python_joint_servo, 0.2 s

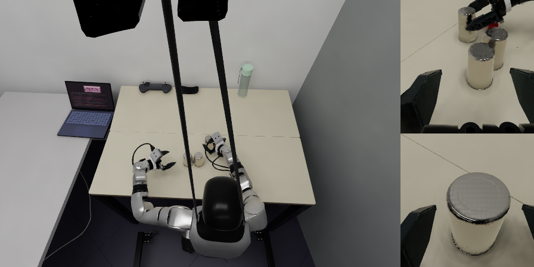R joints -63 -2 15 50 12 23 19, 451 16 57, 71 55 -43, 61 -79 0, 81. L joints -13 62 7 18 -39 8 -72, 314 213 124, 52 -78 -35, -84 -55 0, 66. Camera -162 42 1031, 56 2 -83, 1 -100 -2
right.servo_j([-1.092, -0.028, 0.267, 0.869, 0.205, 0.408, 0.335])
right.gripper.move(0.081)
left.servo_j([-0.228, 1.085, 0.124, 0.309, -0.677, 0.148, -1.252])
left.gripper.move(0.066)

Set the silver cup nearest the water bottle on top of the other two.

right.servo_j([-1.100, -0.020, 0.269, 0.886, 0.204, 0.394, 0.338])
